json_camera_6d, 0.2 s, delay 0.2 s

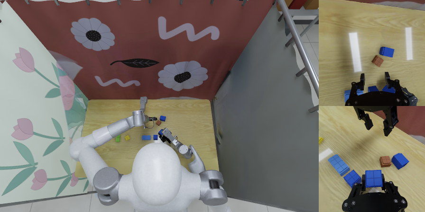R 18 195 1249, -57 -35 74, 68 -71 18, 31. L -56 98 1228, 25 10 96, 96 -15 -23, 46. Camera 1288, -1 -41 -91
{"right": {"position": [0.018, 0.195, 1.249], "rotation": [-0.463, -0.609, -0.643, 0.679, -0.711, 0.185], "gripper": 0.031}, "left": {"position": [-0.056, 0.098, 1.228], "rotation": [-0.118, -0.984, 0.135, 0.961, -0.148, -0.234], "gripper": 0.046}}

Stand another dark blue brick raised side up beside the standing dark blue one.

{"right": {"position": [0.048, 0.236, 1.273], "rotation": [-0.500, -0.742, -0.446, 0.710, -0.647, 0.280], "gripper": 0.017}, "left": {"position": [-0.026, 0.105, 1.257], "rotation": [0.365, -0.926, 0.096, 0.910, 0.333, -0.248], "gripper": 0.047}}
